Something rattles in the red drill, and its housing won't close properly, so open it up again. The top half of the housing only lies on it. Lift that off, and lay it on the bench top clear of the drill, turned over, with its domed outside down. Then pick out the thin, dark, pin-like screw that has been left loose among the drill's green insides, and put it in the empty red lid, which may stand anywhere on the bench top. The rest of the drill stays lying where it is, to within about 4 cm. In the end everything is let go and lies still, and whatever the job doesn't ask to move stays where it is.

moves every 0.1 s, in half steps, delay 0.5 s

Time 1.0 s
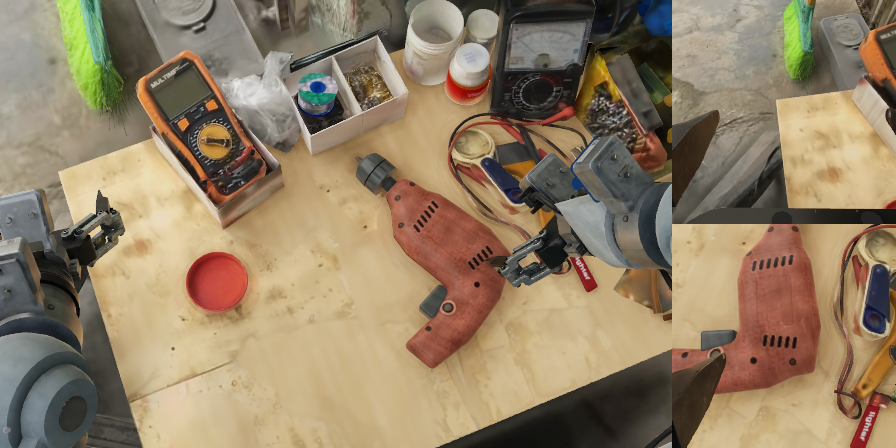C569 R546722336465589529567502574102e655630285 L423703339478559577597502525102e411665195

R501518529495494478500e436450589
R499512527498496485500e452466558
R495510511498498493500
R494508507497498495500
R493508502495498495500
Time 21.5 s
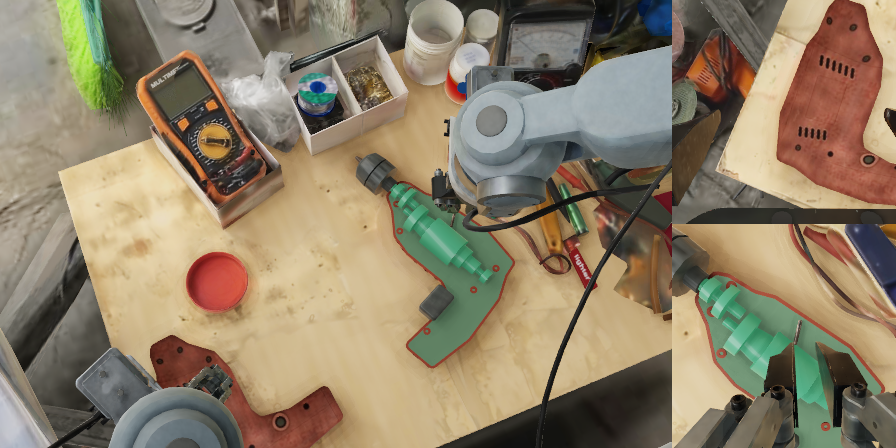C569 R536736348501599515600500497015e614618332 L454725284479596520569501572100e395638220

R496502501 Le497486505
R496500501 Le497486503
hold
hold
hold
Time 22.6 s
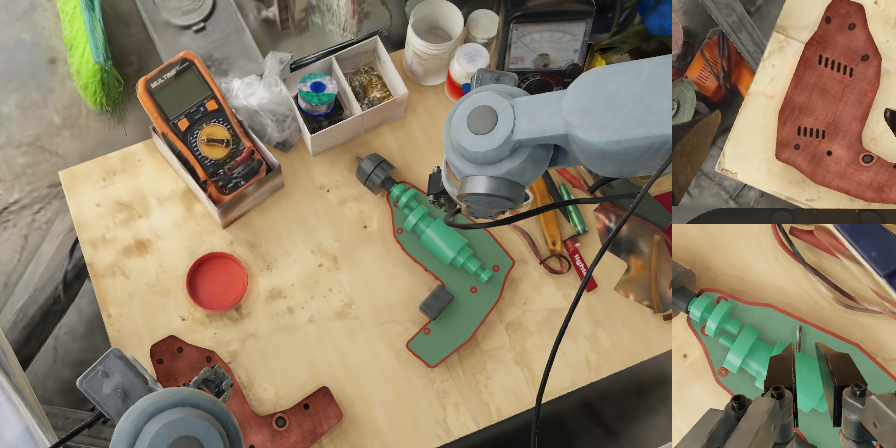C569 R535739348503599515598500482015e615626331 L454725284479596520569500572100e394634223

R501508502
R499508504
R497512503e502524492
R499510502e504526491
R501506498
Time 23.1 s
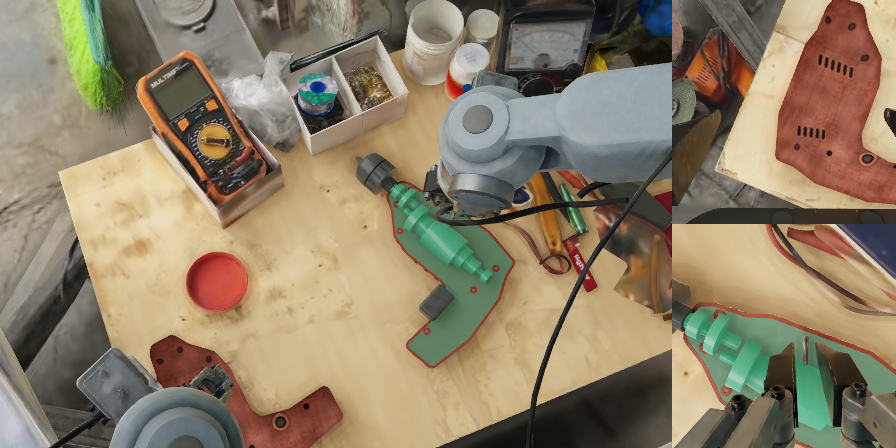C569 R535743350503599515597501476015e615631329 L454725284479596520569500572100e394634223

hold
hold
hold
hold
hold
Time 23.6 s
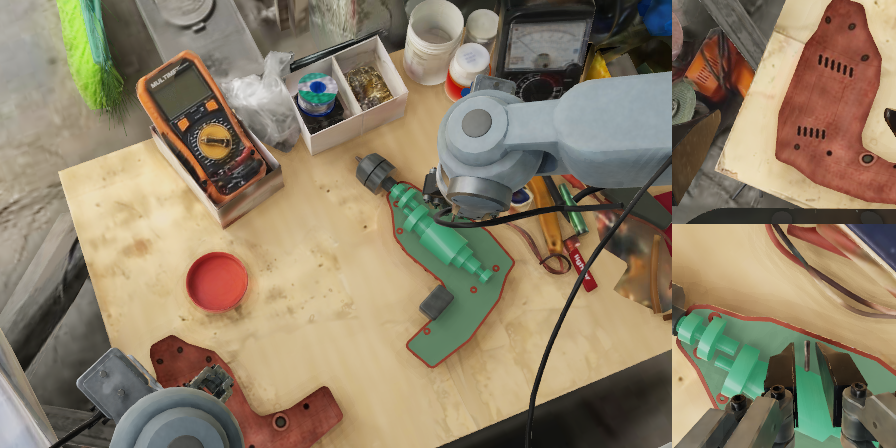C569 R535745350503599515597501476015e615635328 L454725284479596520569500572100e394634223

R502504501
hold
hold
hold
R502504501500500500490
R502502501500500500490
R500502500500500500495
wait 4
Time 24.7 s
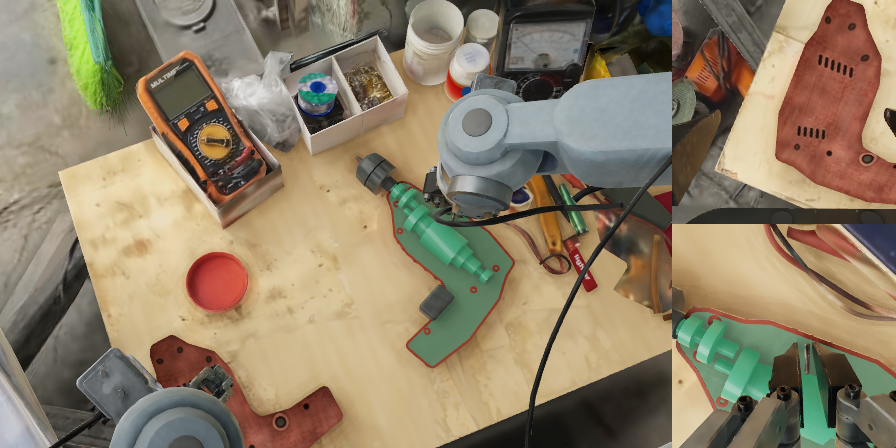C569 R535746350503599515597501476007e615635328 L454725284479596520569500572100e394634223

hold
R500504500
R500504500
hold
R500500500
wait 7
R498474499500500500496
R496448499
R458434493502488501500
R423436486502478501500e463506517
R412460481499476502500e447520519
R422486484499482502508
R432498484500484500500
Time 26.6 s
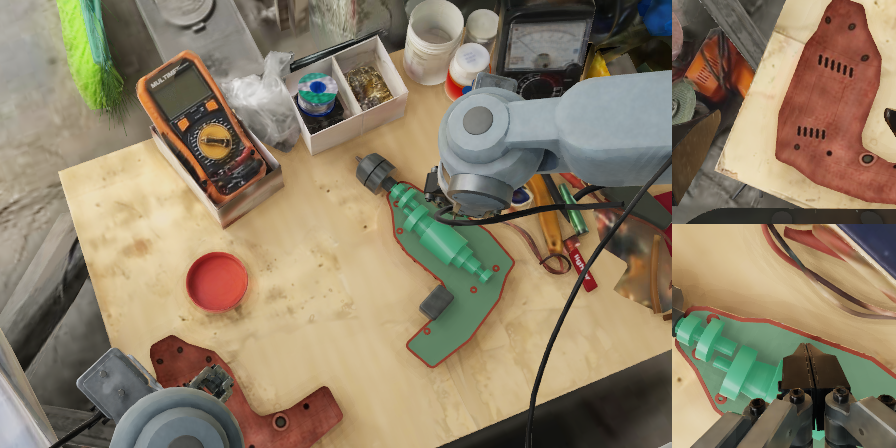C569 R535743350503599514597500476002e615635329 L454725284479596520569500572100e394634223

R455498490500490500500
R456498493500490500500
R445500490501486498500
R429498486502484501500
R456498493502490501500
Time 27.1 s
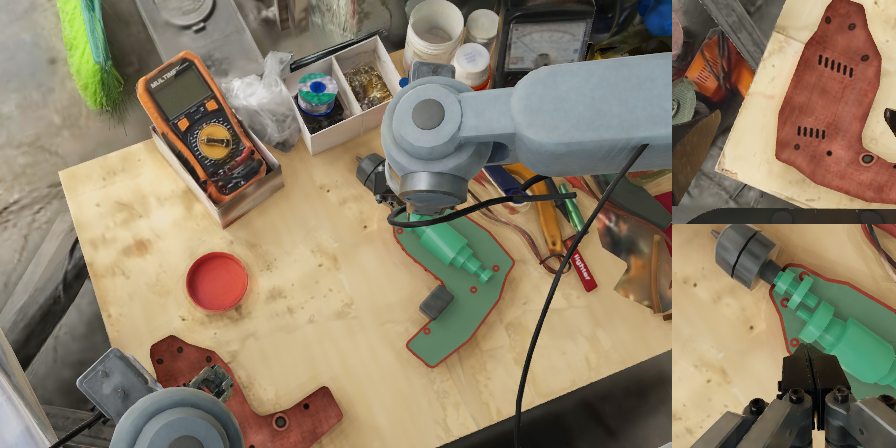C569 R518734346500599515600501492002e605635333 L454725284479596520569500572100e394634223

R458498493501490498500
R442500491501486498500
R427498485500484500500
R456498493500490500500
R456498495500490500500
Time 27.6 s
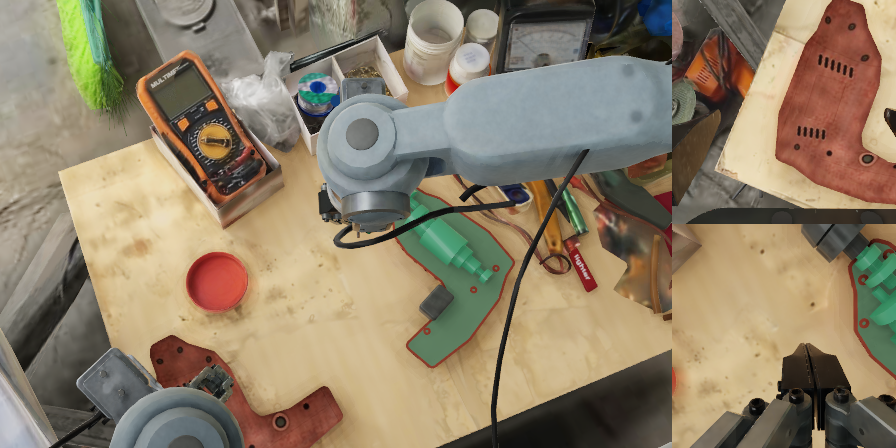C569 R504734342498599515600501504002e592638336 L454725284479596520569500572100e394634223

R442500491500486500500
R428498483500484500500
R456500493500492500500
R456500495500490500500
R442500491501486498500
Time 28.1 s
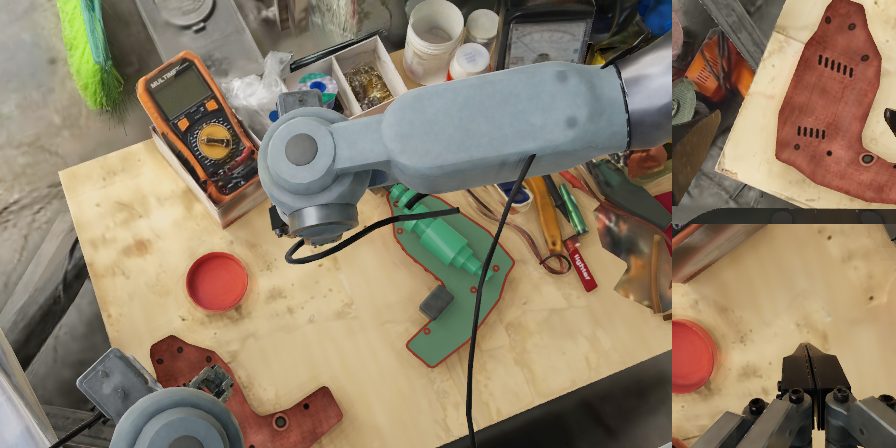C569 R490734340497599515599500516002e580639337 L454725284479596520569500572100e394634223

R425498485502484501500
R454500494502492501500
R462514496500490500500
R452524494500486500500
R449524489500488500500
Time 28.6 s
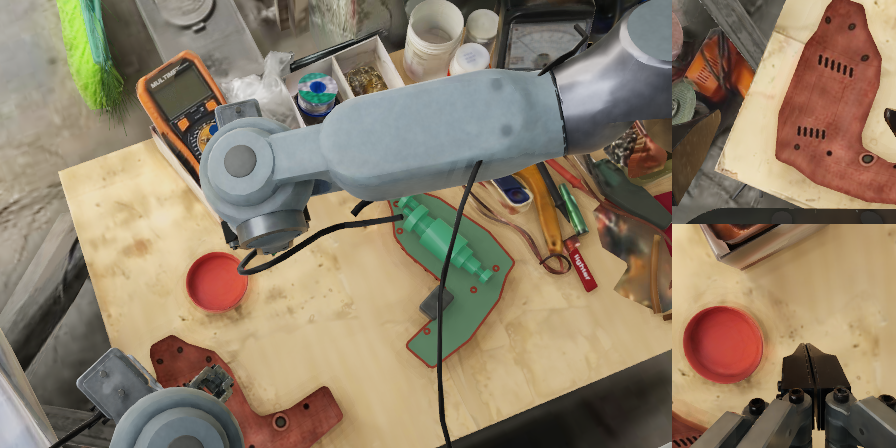C569 R476734336496599514596500528002e568640337 L454725284479596520569500572100e394634223

R463522492501492498500
R482524499501494498500
R494526500500494500500
R501526502500494500500e502520492
R500520500e502520492
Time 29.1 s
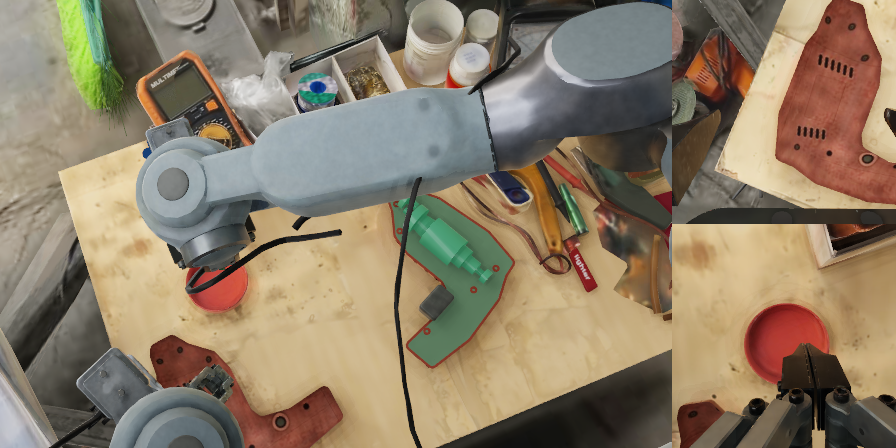C569 R462737333493599514592501540002e555641334 L454725284479596520569500572100e394634223

R499516498498498499500
R496512499
R496512499500498500500
R499512498500496500500
R501512498
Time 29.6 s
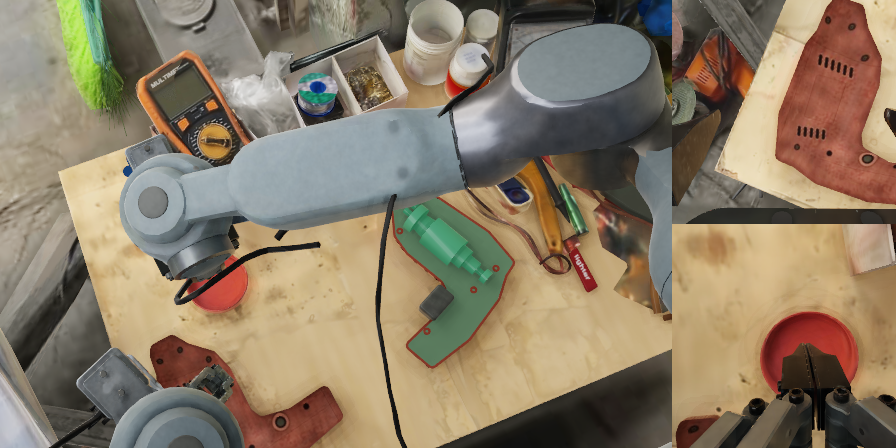C569 R458743333493599514589500546002e550644332 L454725284479596520569500572100e394634223

R500508500
hold
hold
hold
hold
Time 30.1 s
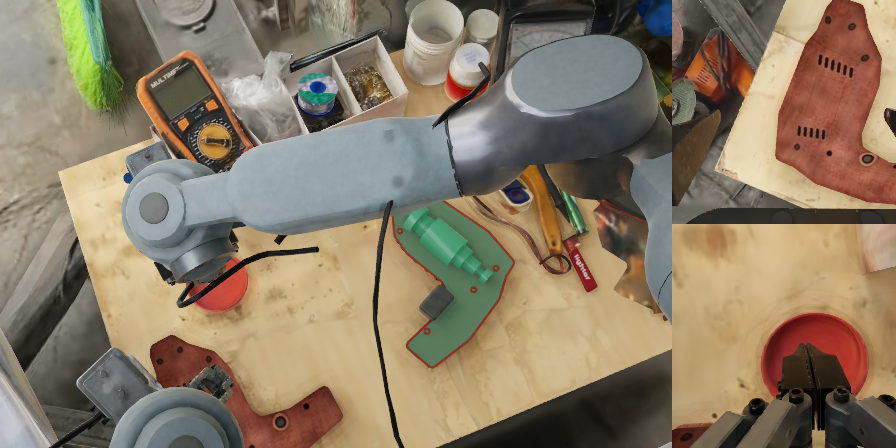C569 R457746332493599513588500548002e549646331 L454725284479596520569500572100e394634223

R500504500
R500510500
R500512500
R501512498
R500508500500500500518
R502504501500500500518
R502500501500500500513
hold
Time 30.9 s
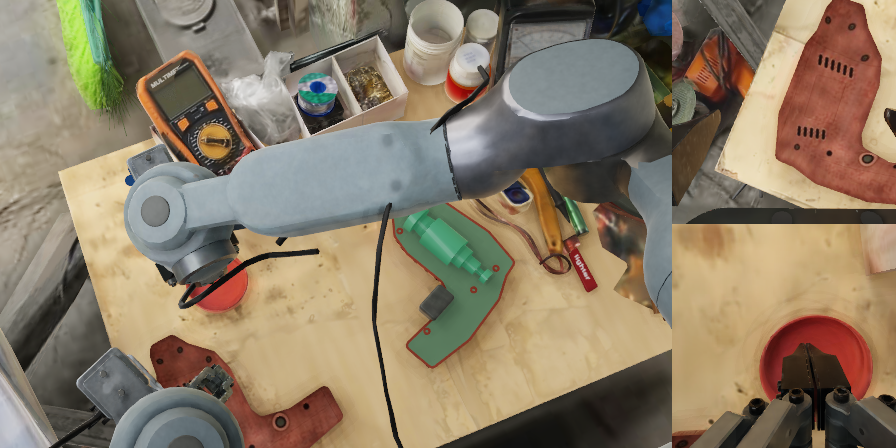C569 R457748332493599513588500548002e549647330 L454725284479596520569500572100e394634223

hold
hold
hold
R502474501
R502448501
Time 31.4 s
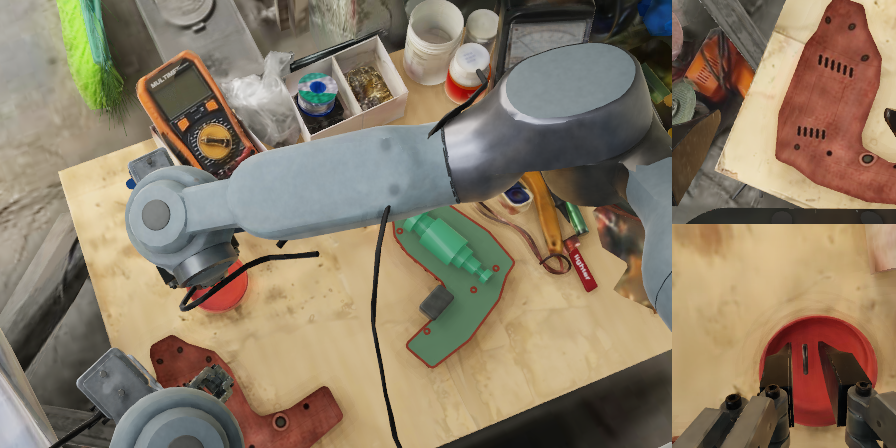C569 R457750332493599513588500548019e549647330 L454725284479596520569500572100e394634223

R496420501502500501518
R497410495501498502518
R498406491501498502535
R503406490502500501526
R496442493499500502516
R494478498
hold
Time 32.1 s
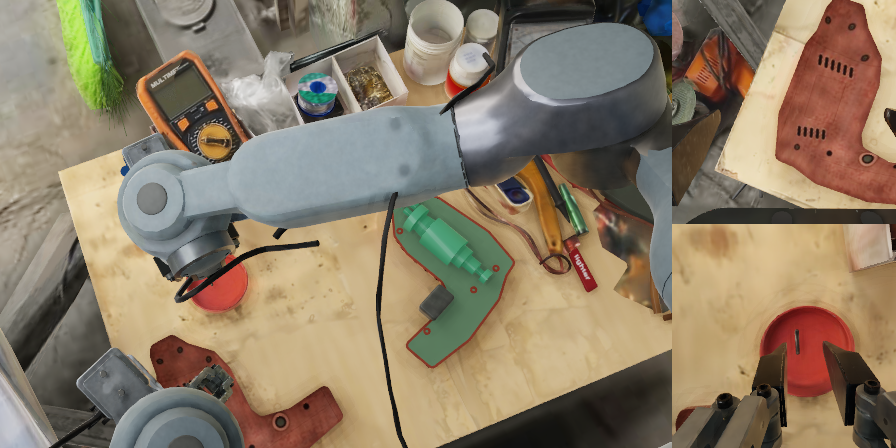C569 R458739332494599513588500548030e550643332 L454725284479596520569500572100e394634223

hold
hold
hold
hold
hold
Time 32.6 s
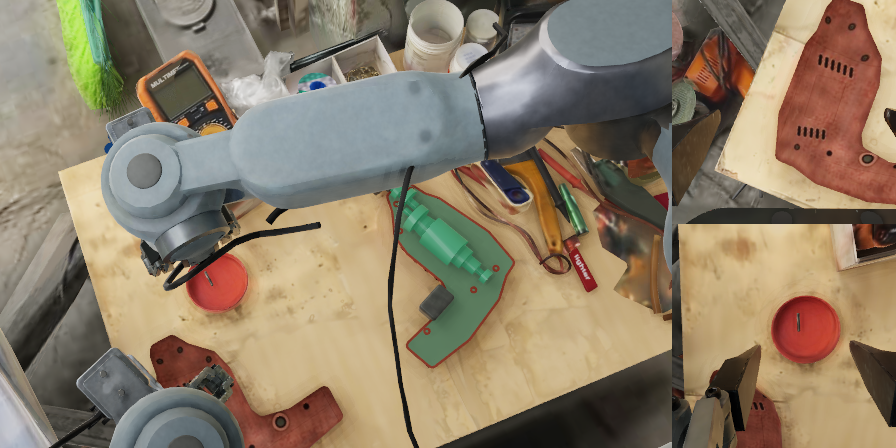C569 R459725330493599513588500548060e552637335 L454725284479596520569500572100e394634223

hold
hold
hold
hold
hold
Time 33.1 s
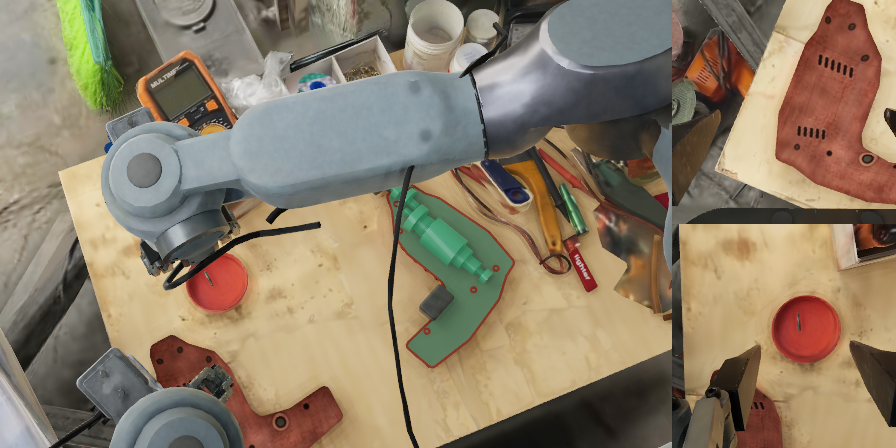C569 R458725330493599513588500548060e552637335 L454725284479596520569500572100e394634223

hold
hold
hold
hold
hold
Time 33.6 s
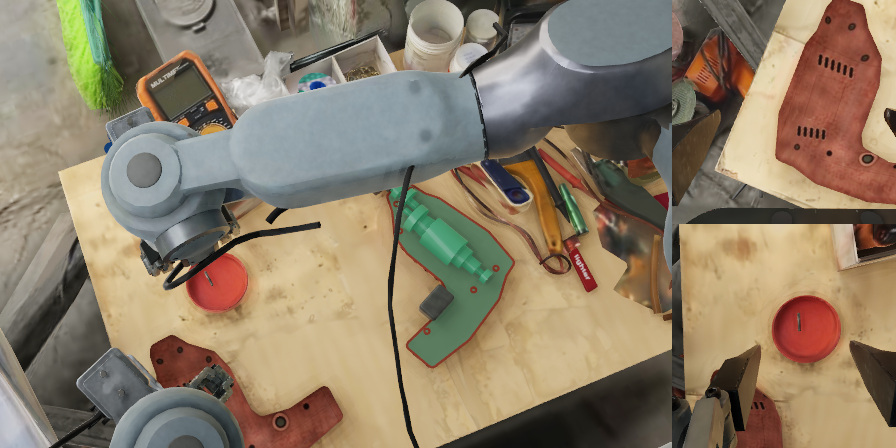C569 R458725330493599513588500548060e552637335 L454725284479596520569500572100e394634223

done
